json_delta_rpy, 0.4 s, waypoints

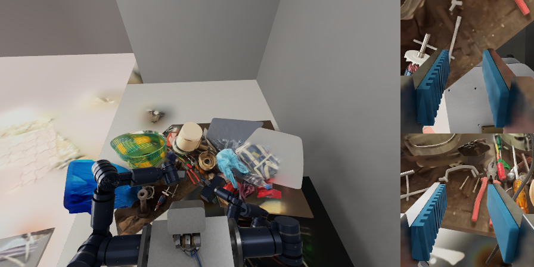R 359 -56 216, 58 58 -57, 70 -71 0, 29. L 378 111 213, 14 -1 -99, -10 -100 0, 23. Camera -41 -35 1249, 62 -3 -79, -5 -100 0

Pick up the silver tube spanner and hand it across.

{"right": {"position": {"x": 1.1, "y": -2.7, "z": -1.2}, "rotation": {"roll": -0.2, "pitch": -0.1, "yaw": -0.1}}, "left": {"position": {"x": 4.9, "y": 26.4, "z": -164.0}, "rotation": {"roll": 0.2, "pitch": 8.1, "yaw": -16.7}, "grip": 0.24}}
